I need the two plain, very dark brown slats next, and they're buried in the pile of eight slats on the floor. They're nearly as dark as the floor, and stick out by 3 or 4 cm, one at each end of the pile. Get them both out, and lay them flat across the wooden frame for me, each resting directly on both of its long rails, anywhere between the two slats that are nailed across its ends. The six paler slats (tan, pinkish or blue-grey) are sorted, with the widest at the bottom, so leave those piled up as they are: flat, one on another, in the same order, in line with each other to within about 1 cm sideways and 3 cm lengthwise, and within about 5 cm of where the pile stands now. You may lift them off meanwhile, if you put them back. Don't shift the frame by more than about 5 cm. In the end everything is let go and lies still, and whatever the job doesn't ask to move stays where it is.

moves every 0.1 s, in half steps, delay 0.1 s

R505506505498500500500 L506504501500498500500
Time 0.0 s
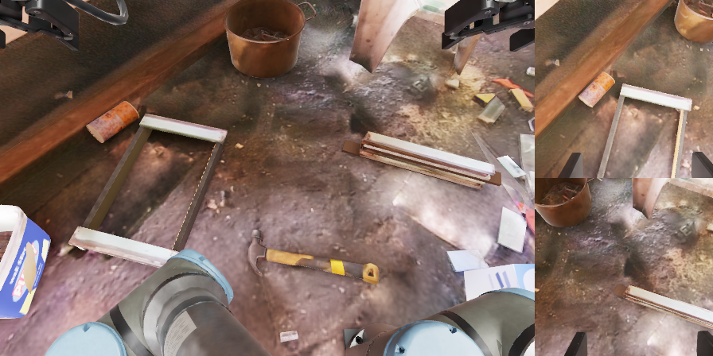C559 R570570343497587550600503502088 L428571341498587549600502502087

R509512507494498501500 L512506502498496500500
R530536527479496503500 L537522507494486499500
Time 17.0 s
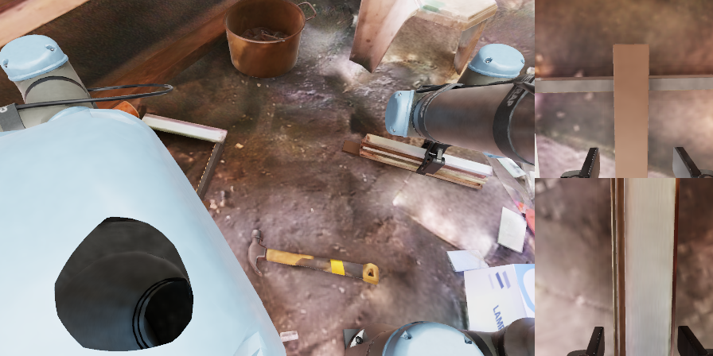C559 R602672363500600501532500595062 L424654338500600500525500597063

R498506498498500500469 L637498528500502500524
R500504498498500500469 L643498531500502500512
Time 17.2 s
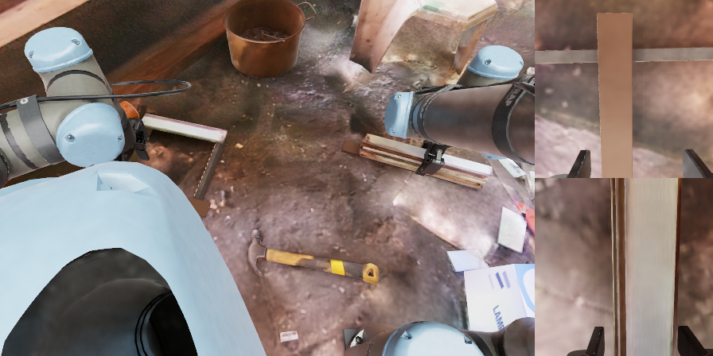C559 R602673363500600500532500595062 L435653340500600500525500597082

R500504498498500500471 L649500534
R500502500500500500486 L647500534
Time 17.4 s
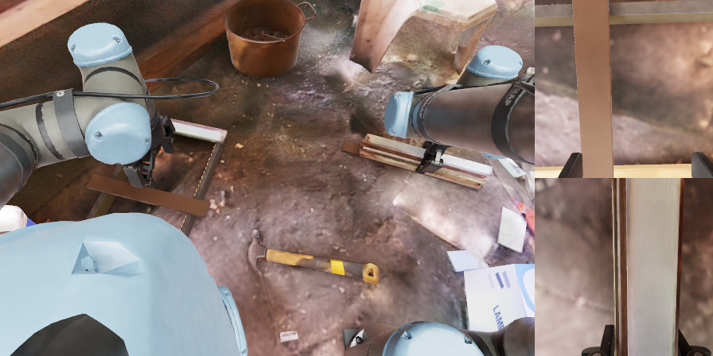C559 R602673363500600500532500595045 L449653343500600500526500597087

R500502500500500500488 L649500534500502500500
R500500500500500500488 L649500532
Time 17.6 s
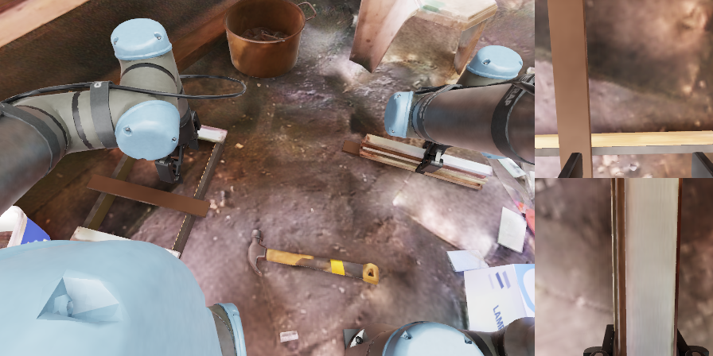C559 R602673363500600500532500595044 L462653346500600500526500597087

R500486500500500500488 L651500532500504500500
R500470500 L649500532
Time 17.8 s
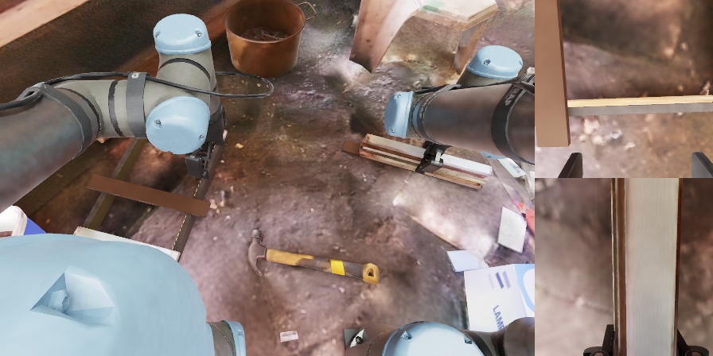C559 R602673363500600500532500595044 L472652348500600500527500596087

R500438500 L651500534
R500416500 L649500534500502500500
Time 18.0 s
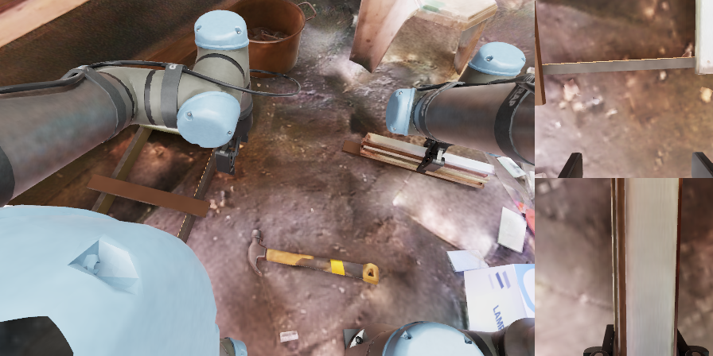C559 R602671362500600499532501595044 L490652352500600500528500596087

R503406480 L651500532
R504412460 L649500530
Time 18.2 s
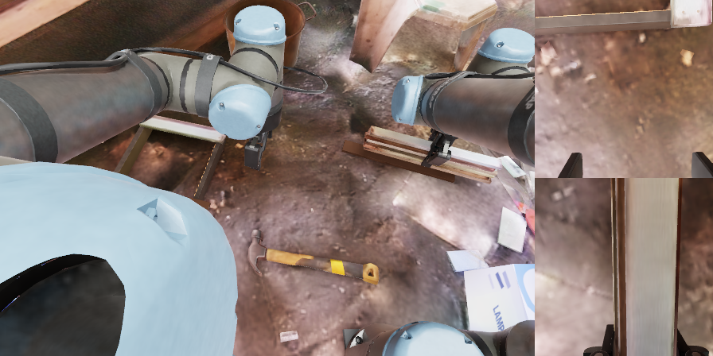C559 R602663362500600500532501595044 L503652355500600500528500596087

R510438419 L649502530500502500500
R512460393 L649502532
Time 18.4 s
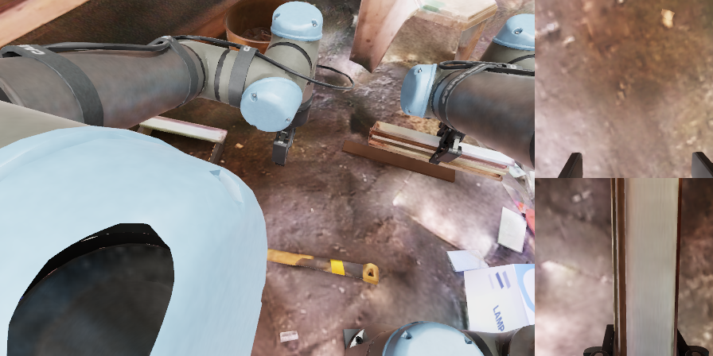C559 R602655357500600500532500595044 L517652358500600500529500596087

R515484371 L649502532
R515490373 L649502532500502500500
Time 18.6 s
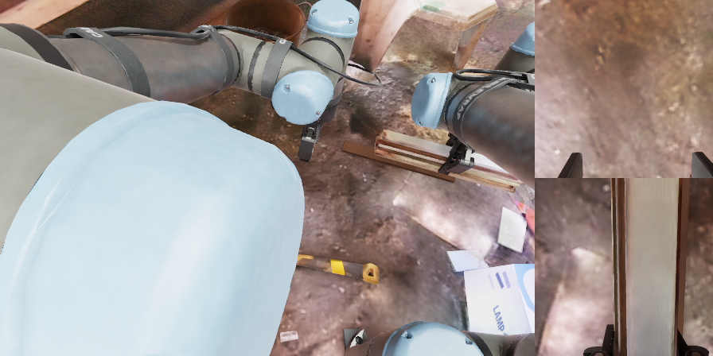C559 R604653347500600500532500595044 L531652361500600500529500596087

R514498393 L649502530
R510498417 L649502532500504500500
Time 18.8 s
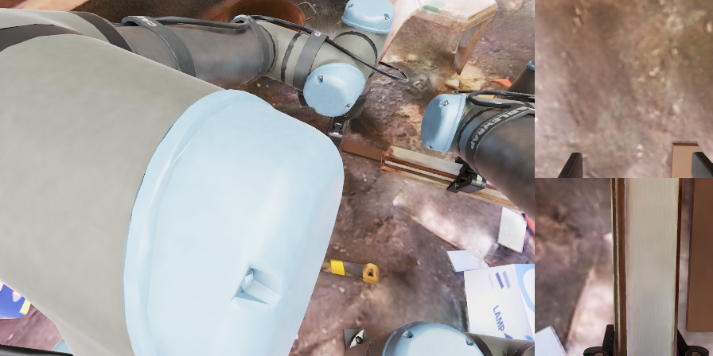C559 R604652338500600500532500595044 L541652363500600500530500596087

R504498456 L647502532
R503498478 L643504531
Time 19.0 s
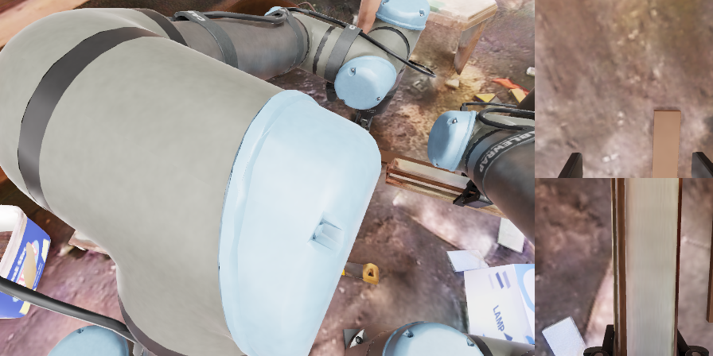C559 R606652329500600500532500595044 L558652366500600501531500595087

L612502522
L583502516
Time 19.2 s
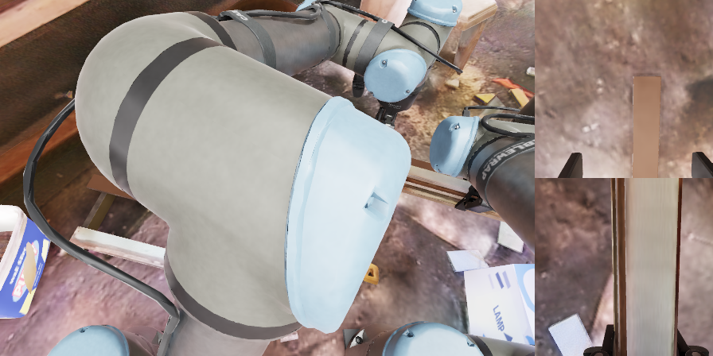C559 R606652327500600500532500595044 L568652369500600501531500595087

L539504508
L519504505
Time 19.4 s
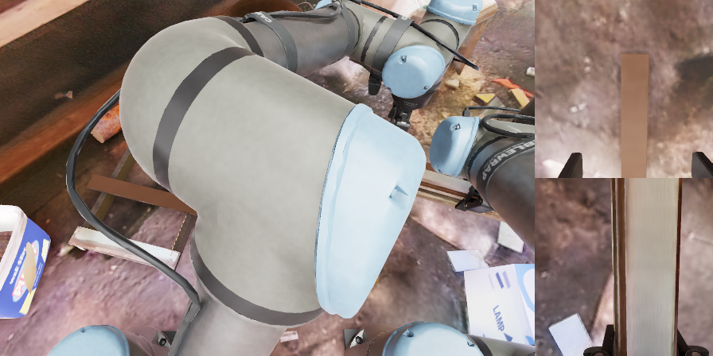C559 R606652327500600500532500595044 L576652370500600500531500595087

hold
hold
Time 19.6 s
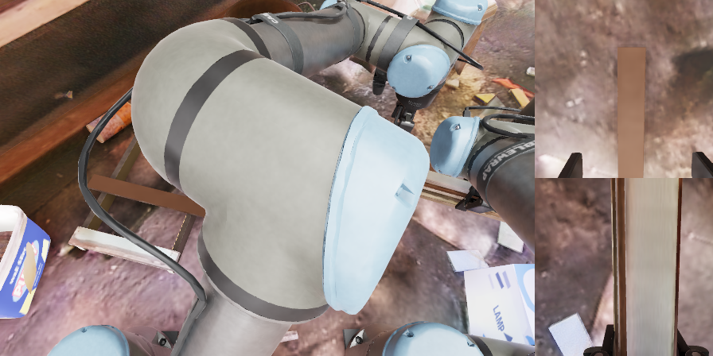C559 R606652327500600500532500595044 L578653371500600500531500595087

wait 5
L504504499
L509510495500502500500
L524536491500502500475
L534558487500502500475
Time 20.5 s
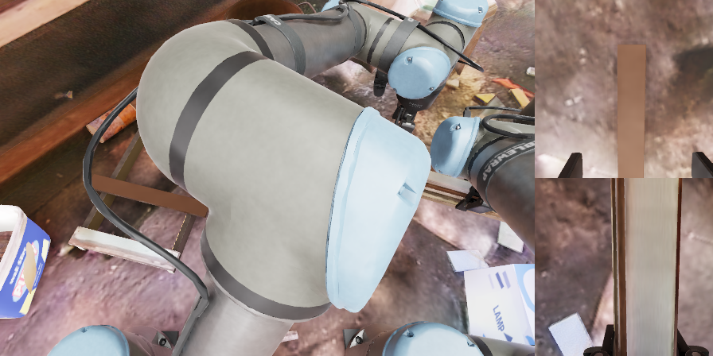C559 R606652327500600500532500595044 L579654370500600500532500595087

L532582487500500500476
L524588489500500500492
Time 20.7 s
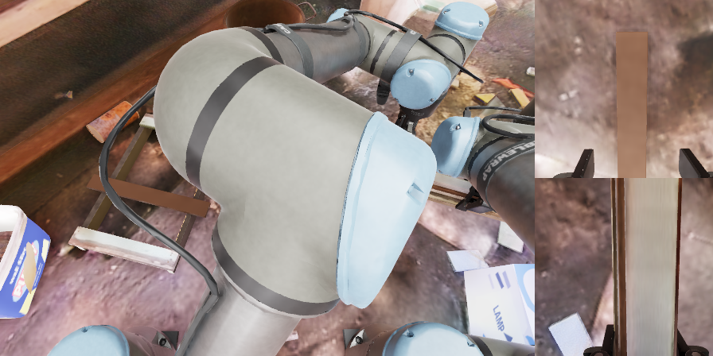C559 R606652327500600500532500595044 L583660369500600500532500595067

L509576495
L505560497
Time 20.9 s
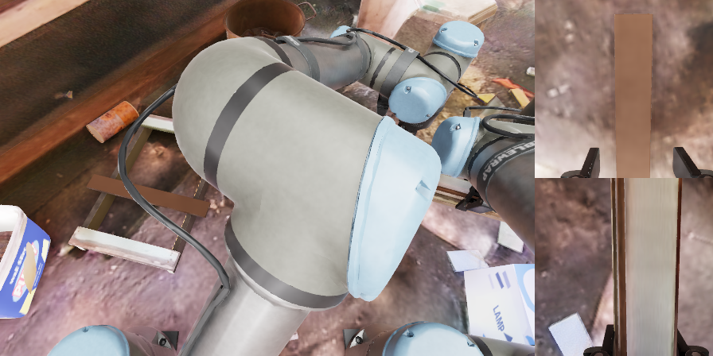C559 R606652327500600500532500595044 L584668368500600500532500595063

L498536500
L498526500
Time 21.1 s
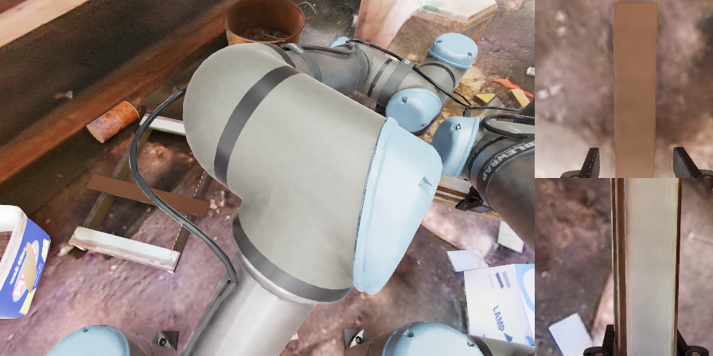C559 R606652327500600500532500595044 L585672368500600500532500595063

L498512500
L500508500
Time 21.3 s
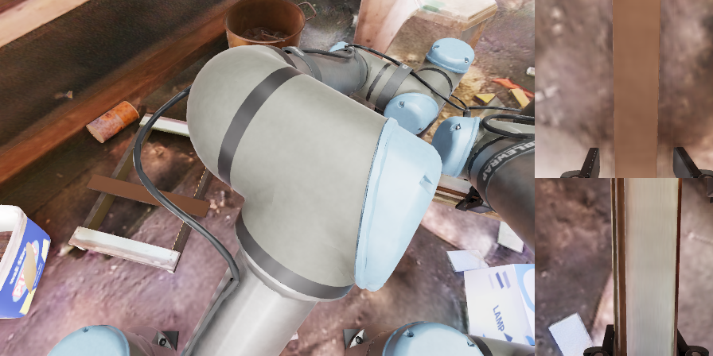C559 R606652327500600500532500595044 L585674368500600500532500595063

L500504500500500500460
L500502500500500500460
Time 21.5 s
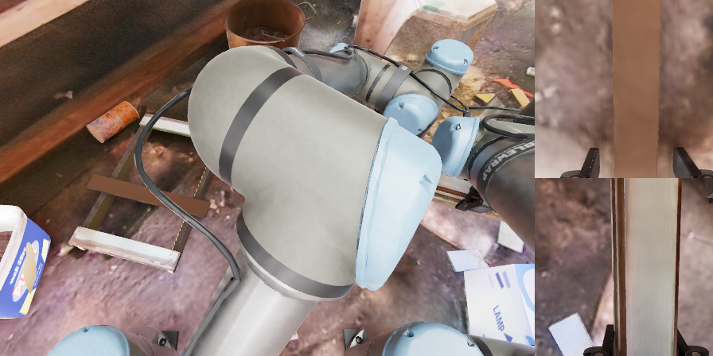C559 R606652327500600500532500595044 L585675368500600500532500595063

L500500500500500500461
L500500500500500500477
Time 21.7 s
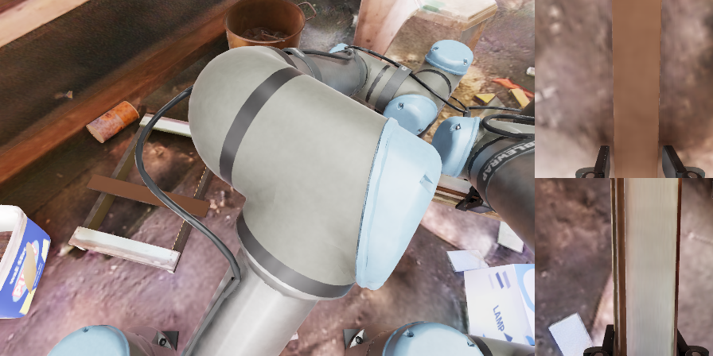C559 R606652327500600500532500595044 L585675368500600500532500595041

L500500500500500500489
L500500500500500500489
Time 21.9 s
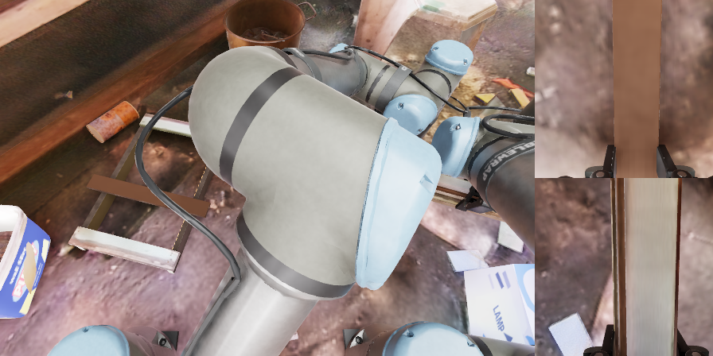C559 R606652327500600500532500595044 L585675368500600500532500595035

L500494500500500500489
L500490500
L500464500
L500438500
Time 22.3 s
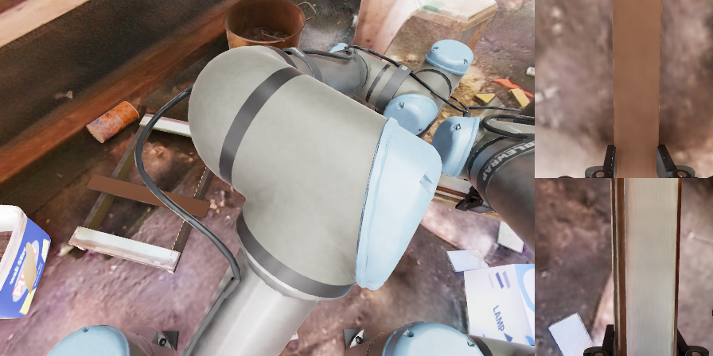C559 R606652327500600500532500595044 L585675368499600500532500595035

L494414501
L486408500
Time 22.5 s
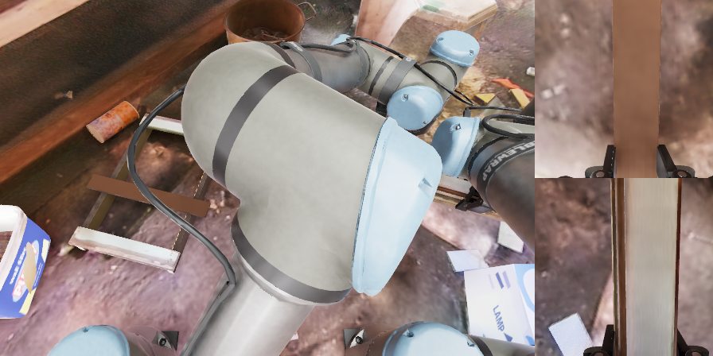C559 R606652327500600500532500595044 L584669368499600500532500595035

L448424498
L416442494
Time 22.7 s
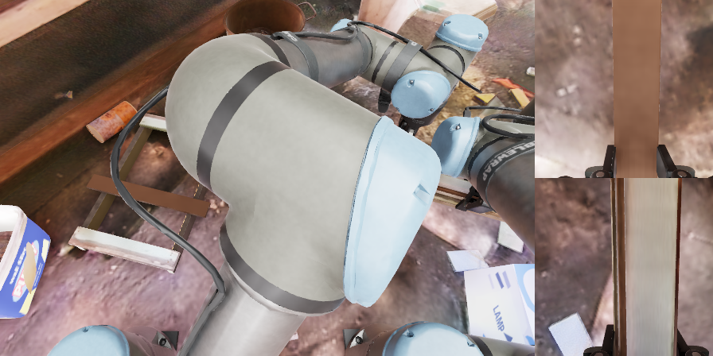C559 R606652327500600500532500595044 L583661368499600500532500595035

L374472490
L360484488500498500490
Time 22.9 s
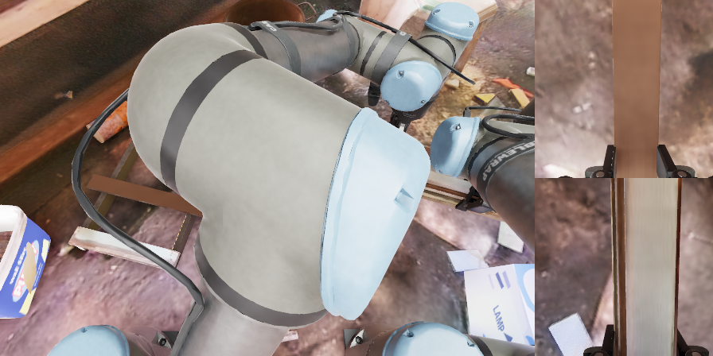C559 R606652327500600500532500595044 L574657367499600500532500595035

L348494488
L350494488500496500490
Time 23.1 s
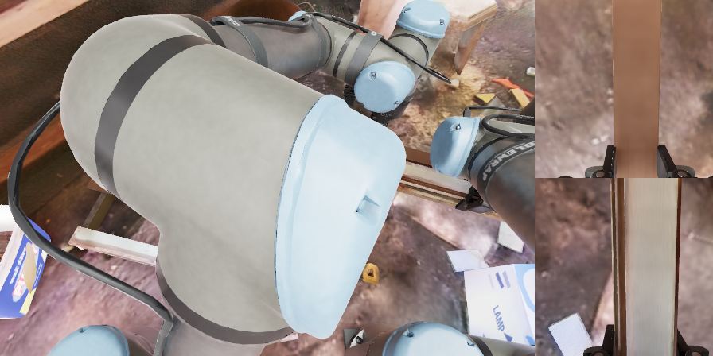C559 R606652327500600500532500595044 L561656366499600499531501595035

L348496488
L348498488
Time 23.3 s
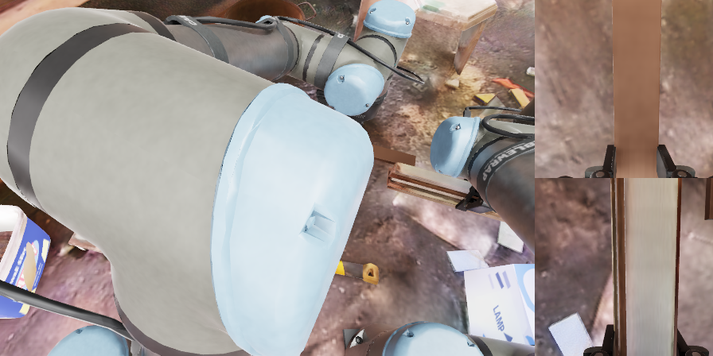C559 R606652327500600500532500595044 L547656365499600499530501595035

L346496488502498498490
L346496488
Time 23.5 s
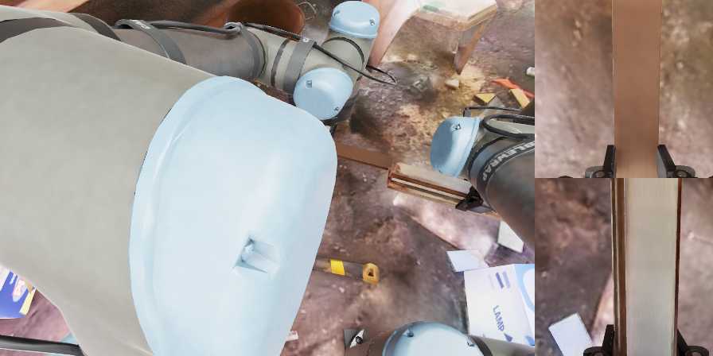C559 R606652327500600500532500595044 L533656363500600499530501595035

R499504508 L348496486500496500490
R498506514 L348498486
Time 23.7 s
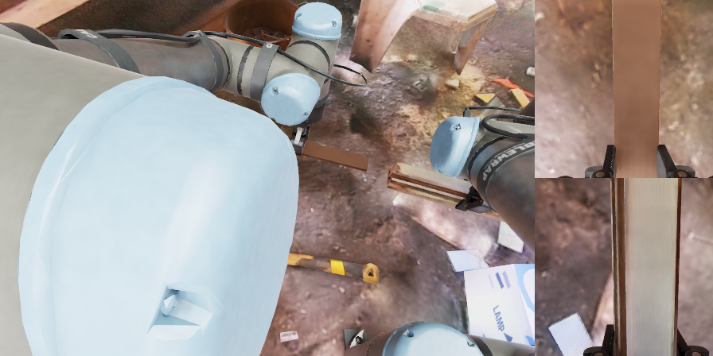C559 R606652327500600500532500595044 L519656362500600500529500596035

R495518536 L348498486
R494524556 L346496488502498500490
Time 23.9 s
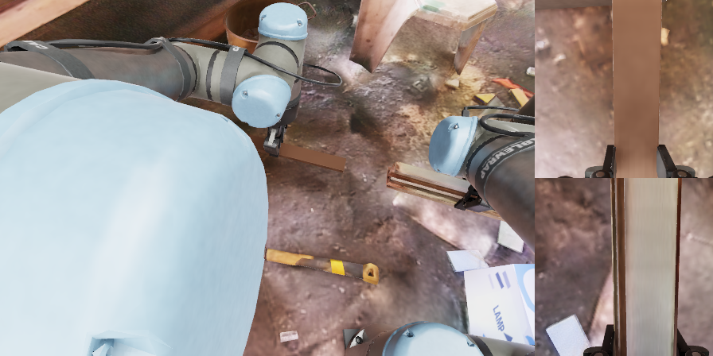C559 R606653328500600500532500595044 L505656361500600499528501596035

R491534574 L348496488
R491534577 L348498486
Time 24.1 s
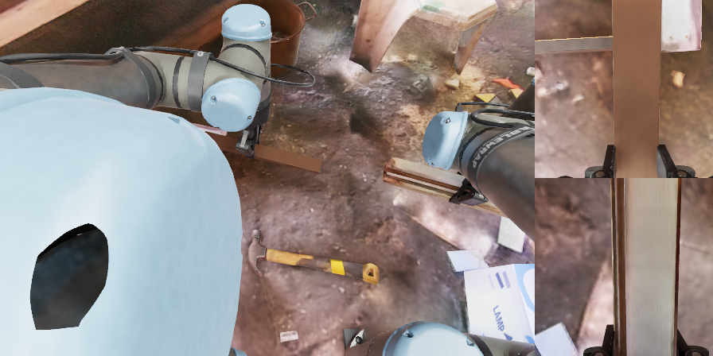C559 R605654332500600500532500595044 L495656360500600499528501596035

R490538579 L348498486500498500490
R490536581 L346496486
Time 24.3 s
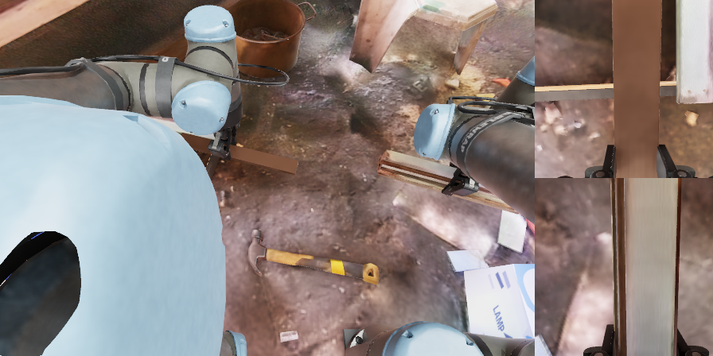C559 R605658341500600500532500595044 L477655358500600500527500596035

R490538581 L346496486500496500490
R488536581 L346498486
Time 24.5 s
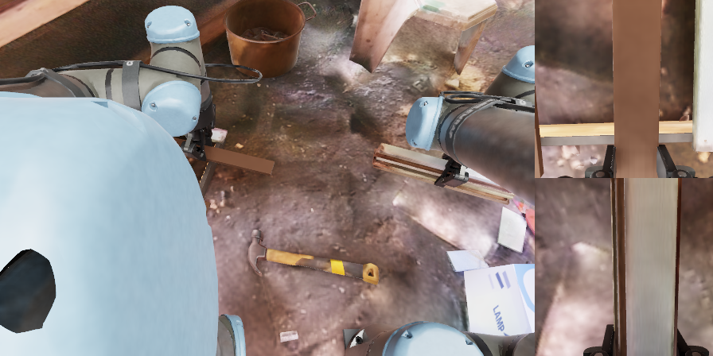C559 R604662348500600500532500595044 L463655357500600500526501596035

R490534571 L363500486
R491530563 L378500488
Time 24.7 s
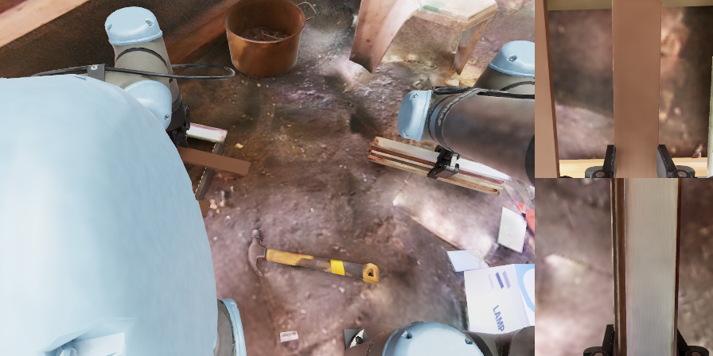C559 R603665355500600500532500595044 L450655356500600500525500597035

R494520542 L423500491500498500490
R496512526 L454498495
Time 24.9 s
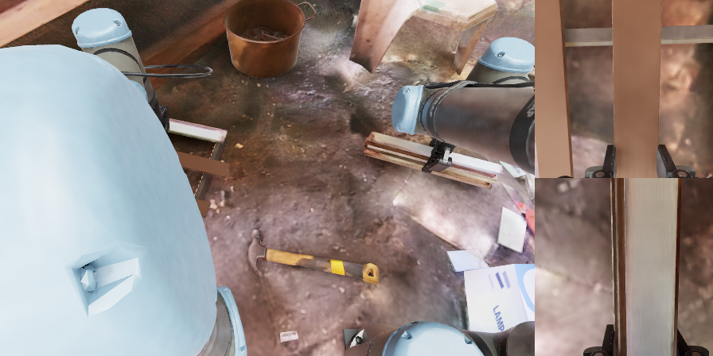C559 R602667360500600500532500595044 L439655355500600500525500597035

R497504510 L486498498
R497502506 L494498499
